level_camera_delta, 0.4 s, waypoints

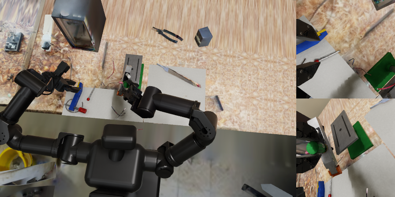R -119 1206 427, -33 72 61, -66 29 -69, 29. L -427 1311 453, 40 90 18, 67 -15 -73, 48. Camera 1445, 0 96 28, 100 0 0

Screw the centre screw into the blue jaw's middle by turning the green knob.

R497501504504484498471 L485516489490489511501
